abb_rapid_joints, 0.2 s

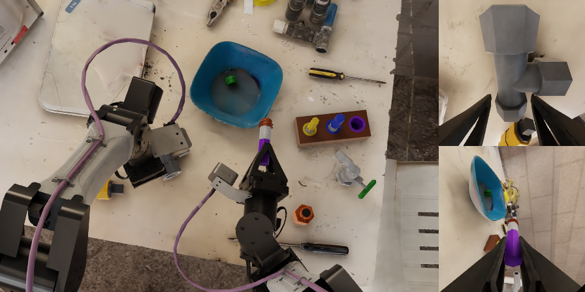R joints 44 108 25 70 40 -69, 355 -35 119, 99 6 -16, 17 -22 96, 19. L joints -6 108 64 -46 0 49, 320 196 25, 0 0 -100, -82 -58 0, 60. Camera 142 12 990, 23 4 -97, 17 -99 0
T_ROB_R: MoveAbsJ [44.3,107.8,25.4,70.2,40.2,-68.9], vmax, fine, tool0;
T_ROB_R: g_MoveTo 18.9;
T_ROB_L: MoveAbsJ [-6.5,108.4,64.2,-45.6,-0.3,48.5], vmax, fine, tool0;
T_ROB_L: g_MoveTo 60.0;

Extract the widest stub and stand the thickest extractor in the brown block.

T_ROB_R: g_MoveTo 0.0;
T_ROB_L: MoveAbsJ [-6.6,108.9,64.3,-45.7,-0.3,48.4], vmax, fine, tool0;
T_ROB_L: g_MoveTo 60.6;
